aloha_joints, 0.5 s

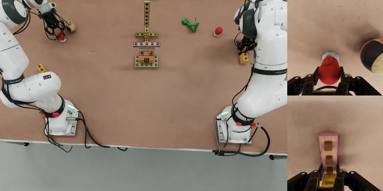R joints 24 37 -38 -118 22 123 -27, 464 -649 14, -37 0 -93, -1 -100 0, 32. L joints 26 42 -13 -92 -1 104 -20, 534 631 42, -44 -30 -85, 56 -83 0, 50. Camera -307 -3 1138, 36 2 -93, 5 -100 -1
[0.445, 0.734, -0.226, -1.611, -0.018, 1.815, -0.344, 0.56, 0.425, 0.653, -0.662, -2.053, 0.382, 2.144, -0.474, 0.36]

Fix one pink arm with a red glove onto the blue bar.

[0.439, 0.743, -0.223, -1.598, -0.015, 1.810, -0.340, 0.10, 0.427, 0.648, -0.663, -2.054, 0.378, 2.141, -0.470, 0.00]
